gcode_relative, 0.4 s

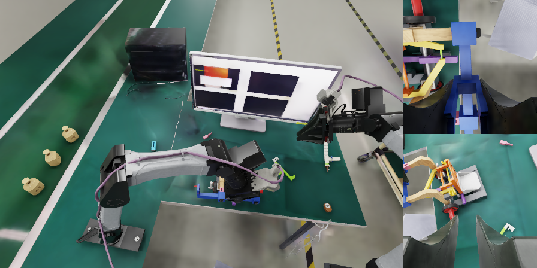R 355 -162 280, 8 92 -38, 96 -17 -23, 21. L 159 10 164, -1 -48 -88, -100 -8 6, 30. Camera -141 80 869, 60 11 -79, 18 -98 0

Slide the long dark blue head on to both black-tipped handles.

T1 G91 G1 X0.0 Y0.0 Z0.0 A0.0 B0.0 C0.0 S20.6
T2 G91 G1 X1.2 Y-0.4 Z0.2 A0.1 B-0.4 C0.1 S0.0
